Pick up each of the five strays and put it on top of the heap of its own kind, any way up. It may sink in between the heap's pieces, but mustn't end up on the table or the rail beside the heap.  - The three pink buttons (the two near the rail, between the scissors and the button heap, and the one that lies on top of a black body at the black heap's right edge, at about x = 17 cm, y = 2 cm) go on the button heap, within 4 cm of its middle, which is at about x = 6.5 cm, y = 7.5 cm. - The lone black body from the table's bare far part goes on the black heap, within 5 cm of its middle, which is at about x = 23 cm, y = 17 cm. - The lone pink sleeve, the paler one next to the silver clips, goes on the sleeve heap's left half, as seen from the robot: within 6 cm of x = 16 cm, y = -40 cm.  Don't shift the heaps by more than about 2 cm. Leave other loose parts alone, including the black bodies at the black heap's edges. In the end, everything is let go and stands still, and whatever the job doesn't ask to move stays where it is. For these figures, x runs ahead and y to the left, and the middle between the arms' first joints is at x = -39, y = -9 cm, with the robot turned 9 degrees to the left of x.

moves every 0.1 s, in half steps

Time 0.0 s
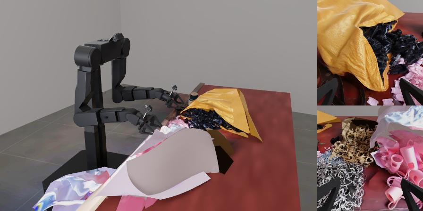C520 R501680647586538466463500407099e386677680 L540684755586540468466498406099e432677808

L499496496508514506495
L497492491514526510495
L504480501519530506491
L508466493518532504494
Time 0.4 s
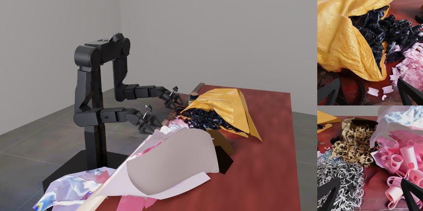C520 R501680647586538466463500407099e386677680 L538686755575552459450503413090e436675815

L507462485517532505492
L504468486517530505495
L504472488518532504492
L502474487519532506494
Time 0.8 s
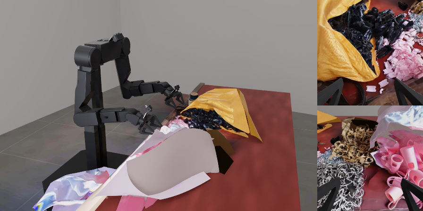C520 R501680647586538466463500407099e386677680 L537683752560563451431509428080e448671823

L505476490519530506491
L502480489517532507494
L504486492518532508492
L505494496520528510495
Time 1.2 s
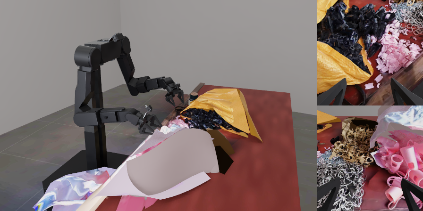C520 R501680647586538466463500407099e386677680 L535680749543573447416512447069e460665828

L507496495522528509492
L501498491521530512494
L505500496521530512491
L504504499520530510494
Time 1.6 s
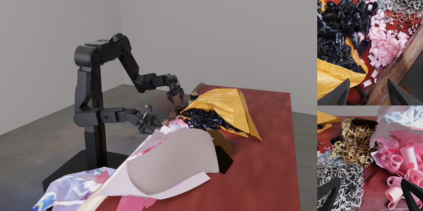C520 R501680647586538466463500407099e386677680 L533679747525583449405510470058e473658829

L504508499521528512492
L502512499522528513495e574442510
L506512500520528510492e578432510
L508514512524530508494
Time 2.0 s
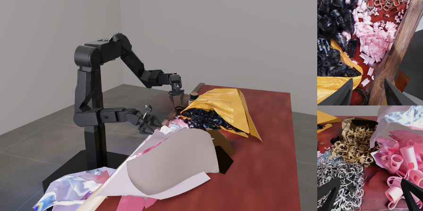C520 R501680647586538466463500407099e386677680 L532680745507590457400505494048e487649829

L505516507524528513491
L504516501524526513494e566442483
L508514499521528512492e570434481
L513514512524530508495
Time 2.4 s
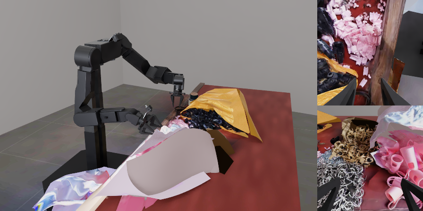C520 R501680647586538466463500407099e386677680 L530683744490595471402496518037e499639825

L515518518525524510492
L509520507522526513494e554444462
L507530495517522511493e550450457
L511534496515516505500
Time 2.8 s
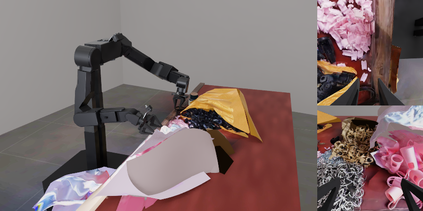C520 R501680647586538466463500407099e386677680 L531687747480597486407485534028e508630819

L503534497508510506500
L501532496505504502500e518482479
L504524494e519474487
L510516505
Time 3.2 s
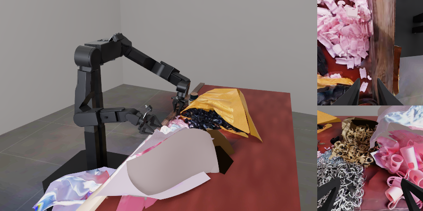C520 R501680647586538466463500407099e386677680 L530693745477597488409483537027e510628815

L510514505
L507514502
L503516501e510486492
L501516497e509486490
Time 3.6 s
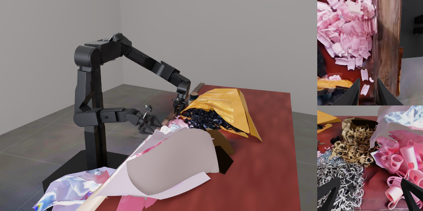C520 R501680647586538466463500407099e386677680 L530697746477597488409483537027e511627814

L506512506
L511502502
L510498499
L509496497
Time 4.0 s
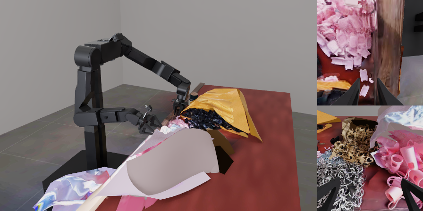C520 R501680647586538466463500407099e386677680 L530698747477597490409482536027e511627814

L508496497
L507496495
L507496495
L507496495
L507496495
L507496495
L507496495
L504496494
L501498496
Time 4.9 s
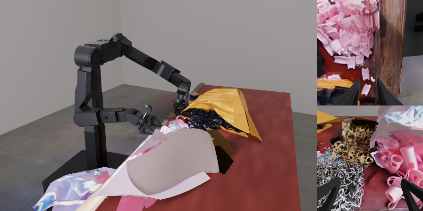C520 R501680647586538466463500407099e386677680 L531698746478597489408483536027e511626814

hold
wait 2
L499510498
L499518496
L495520498
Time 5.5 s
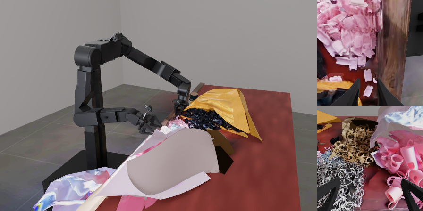C520 R501680647586538466463500407099e386677680 L532699746479597490408484536027e511627813

L492520501
L494520502
L494522500
L492518501
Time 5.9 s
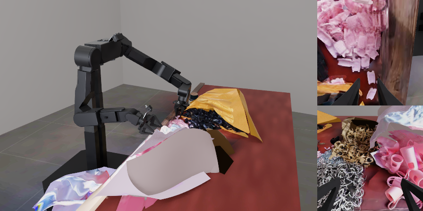C520 R501680647586538466463500407099e386677680 L533701745480597490408485537027e512627811

L488518502
L489522504
L488520502
L488514502
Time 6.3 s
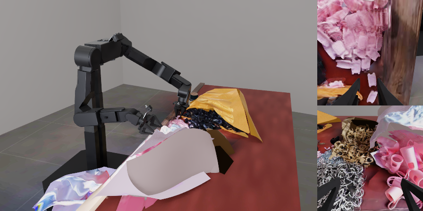C520 R501680647586538466463500407099e386677680 L533702745480597490408485537027e511628811

L488510502
L489510504
L488510502
L488510502
L489510504
L489510504
L488510502
L489510504
L489510504
L489510504
L488510502
L489510504
L491508503
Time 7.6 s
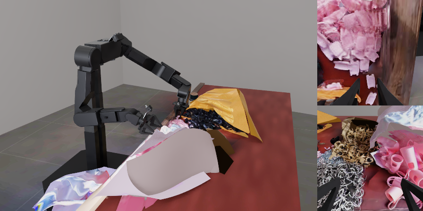C520 R501680647586538466463500407099e386677680 L533703745479597490408484537027e511628811

L492506503
L492506503
L492506503
L494506502
L494506502
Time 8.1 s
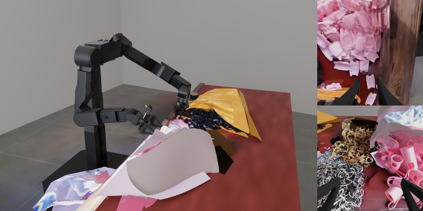C520 R501680647586538466463500407099e386677680 L533703745479597489408484536027e511629811

L494504502501500502495
L494506502501500502495
L495506504501500502495
L495504504501500502495
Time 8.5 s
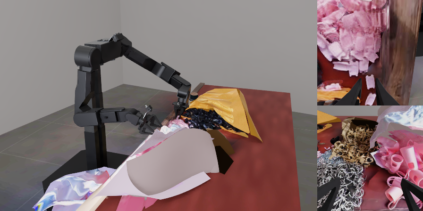C520 R501680647586538466463500407099e386677680 L532703745479597489408484536020e511629811

L497506503502500499495
L497504503502500499495
L494504502501500502495
L494504502501500502495
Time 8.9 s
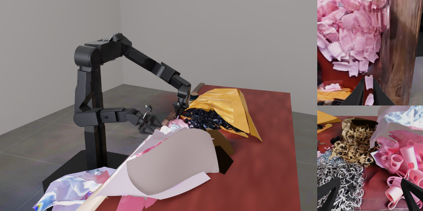C520 R501680647586538466463500407099e386677680 L532703745479597489408484536013e511629811

L497504503500500500495
L497504503500500500495
L497502503501500502495
L497502503501502502495
